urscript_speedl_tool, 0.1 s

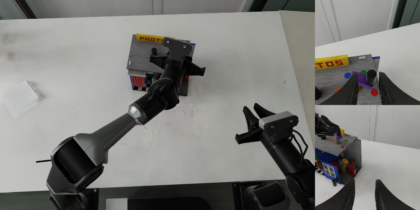R 262 653 227, -28 38 88, 95 1 30, 25. L 80 691 428, 26 50 83, 96 0 -29, 25. Camera 957, 1 94 35, 100 -1 0

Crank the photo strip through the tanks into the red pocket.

speedl(in_tool([0.000, 0.000, 0.000, 0.00, 0.00, 0.00]), a=5) # right
rq_move(191) # right
speedl(in_tool([0.005, 0.006, -0.028, 0.00, 0.00, 0.00]), a=5) # left
rq_move(191) # left
